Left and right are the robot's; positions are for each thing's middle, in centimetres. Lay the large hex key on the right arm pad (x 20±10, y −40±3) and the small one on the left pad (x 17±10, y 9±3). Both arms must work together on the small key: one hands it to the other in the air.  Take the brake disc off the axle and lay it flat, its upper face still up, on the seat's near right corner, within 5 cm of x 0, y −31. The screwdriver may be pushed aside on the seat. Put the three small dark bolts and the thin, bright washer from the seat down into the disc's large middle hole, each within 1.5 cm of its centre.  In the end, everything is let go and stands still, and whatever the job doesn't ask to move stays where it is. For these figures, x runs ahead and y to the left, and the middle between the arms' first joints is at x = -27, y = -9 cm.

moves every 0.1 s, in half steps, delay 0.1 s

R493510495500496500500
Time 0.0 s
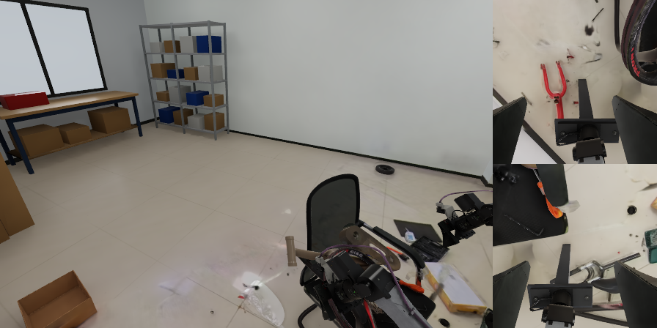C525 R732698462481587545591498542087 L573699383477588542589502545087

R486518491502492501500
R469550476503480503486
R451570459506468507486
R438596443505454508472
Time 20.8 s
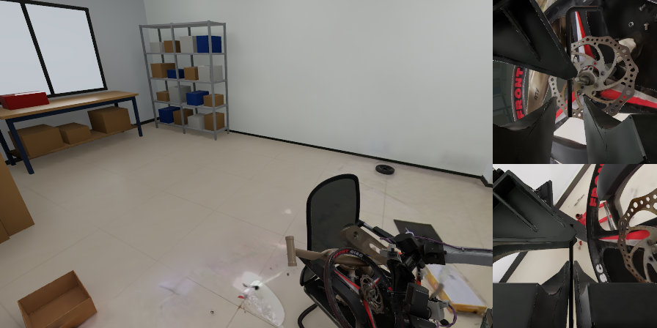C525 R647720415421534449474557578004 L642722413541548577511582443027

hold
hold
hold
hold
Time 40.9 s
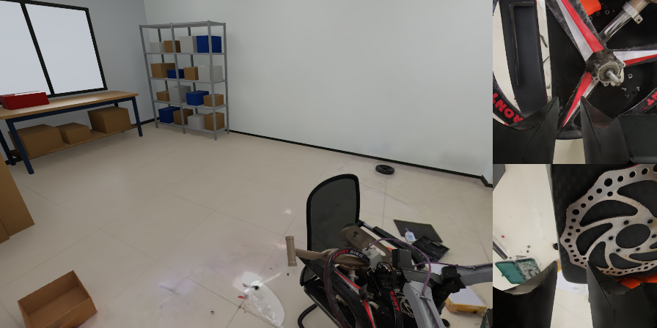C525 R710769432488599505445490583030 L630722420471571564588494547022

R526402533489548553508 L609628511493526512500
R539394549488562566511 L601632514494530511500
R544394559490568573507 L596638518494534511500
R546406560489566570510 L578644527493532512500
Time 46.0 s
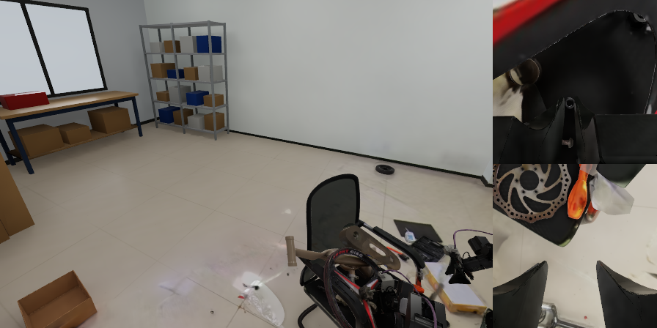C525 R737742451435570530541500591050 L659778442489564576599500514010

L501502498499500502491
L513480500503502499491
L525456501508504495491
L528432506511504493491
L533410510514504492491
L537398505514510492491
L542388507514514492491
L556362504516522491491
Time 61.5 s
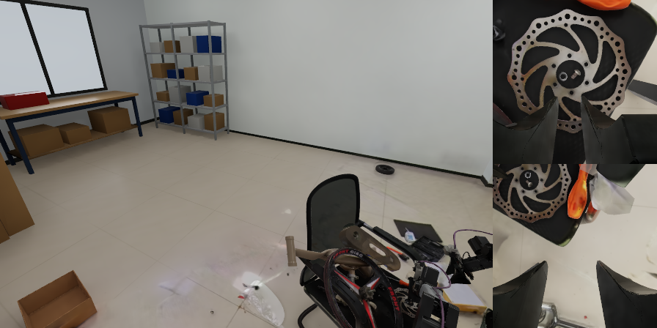C525 R737742451435570530541500591050 L694766439531574560590497457021

L406428459511516487500
L406458461509518486500
L406490465509516488500
L410508467506514489500
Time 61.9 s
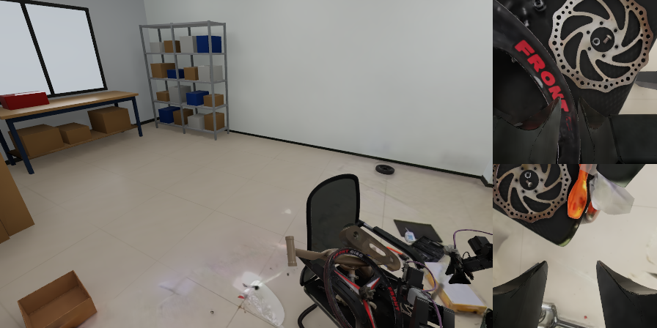C525 R737742451435570530541500591050 L676761433537570561589493454017

L436512472505512491500
L458510476507512492500
L487498484509510493500
L501492485507510494500
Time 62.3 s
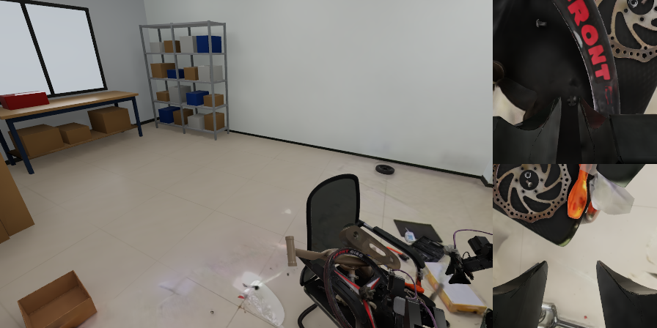C525 R737742451435570530541500591050 L663769429540570560587491452017

L503502492505504498500
L496522494499500502500
L496520494
L495516496
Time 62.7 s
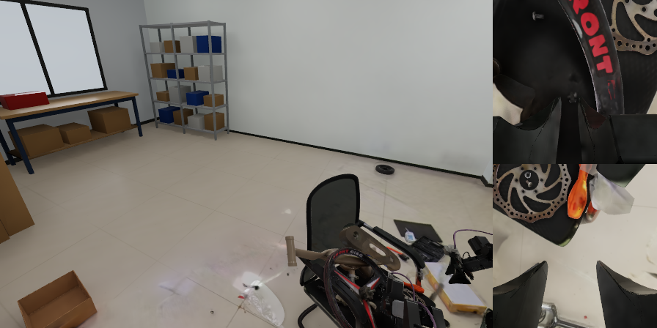C525 R737742451435570530541500591050 L663772428541570559586491451017

L496504499
hold
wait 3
L501508498
L503518497
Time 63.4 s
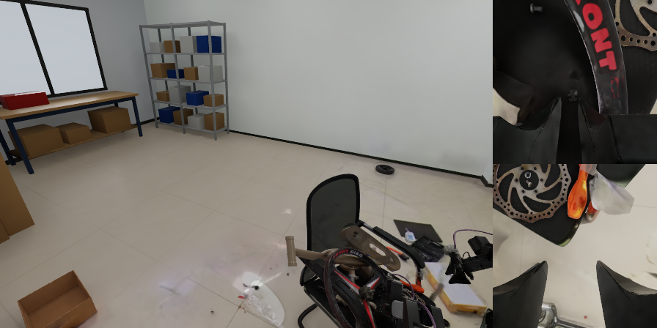C525 R737742451435570530541500591050 L663773428540570559587491451017

L506524496501500503500
L507530492
L507524494
L507516494
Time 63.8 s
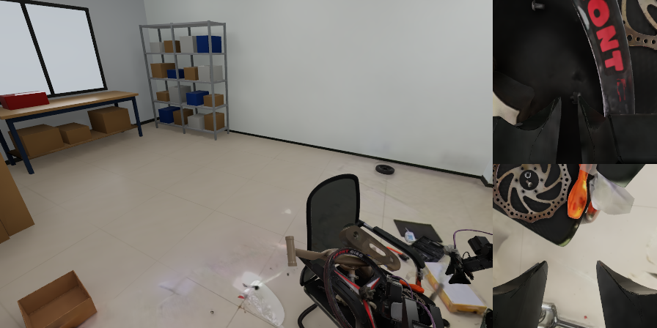C525 R737742451435570530541500591050 L662776428540569560587492451017

L507514492
L505514491
L505514491
L505514491
L505514491
L505514491
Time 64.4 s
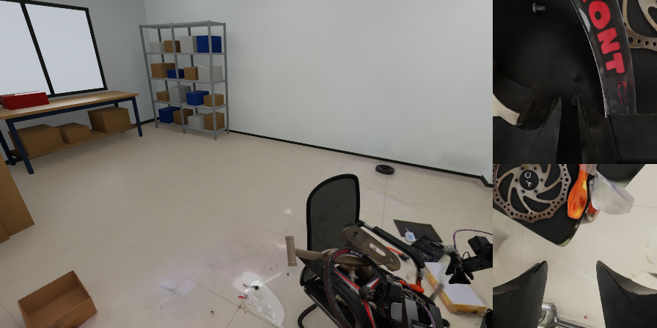C525 R737742451435570530541500591050 L663776429540569561587492451017

L505514491
L503512491
L503512491
L503512491
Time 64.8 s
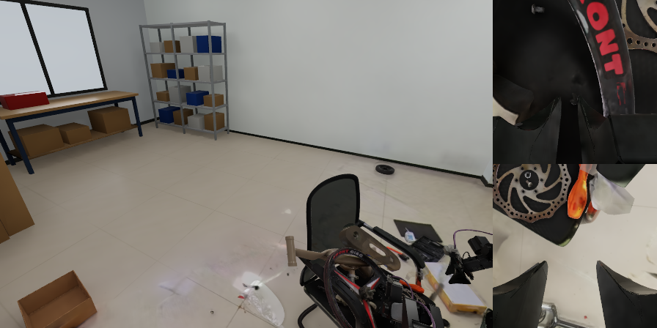C525 R737742451435570530541500591050 L663776429540569561587493451017

L503512492
L500510494
L497504497
L498496499
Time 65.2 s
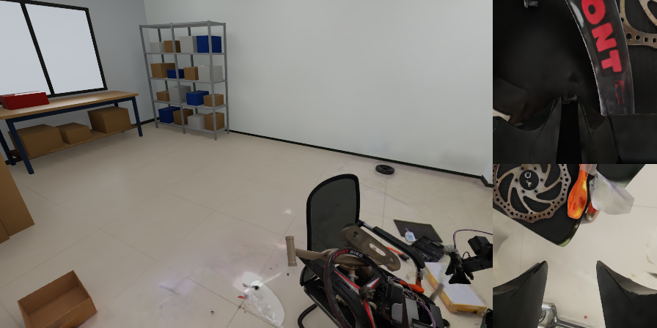C525 R737742451435570530541500591050 L663778428540570560587493451017

L498496499
L498496499
L498496499
L501502496500502500500
L505506493
L505508491
L505510491
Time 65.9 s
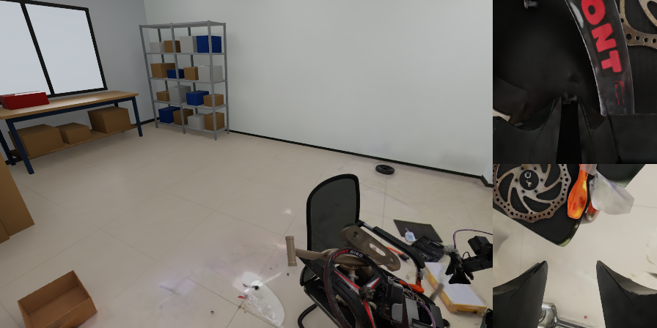C525 R737742451435570530541500591050 L664778428540569560587493451017

L503510491
L502510490
L502510490
L502510490
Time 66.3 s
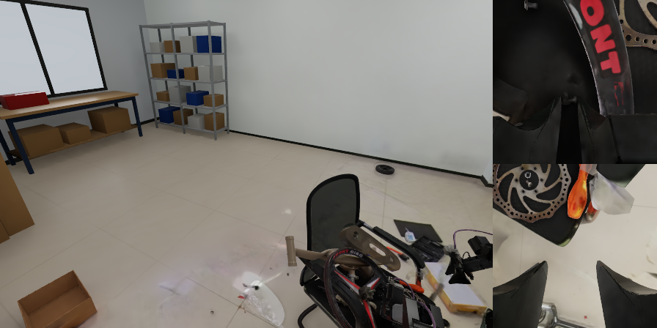C525 R737742451435570530541500591050 L664778428539569561587494451017

L502510490
L502510490
L502510490
L502510490
L502510490496502500483
L502510490496502500483
L504510489496504499492
L504508489496504499492
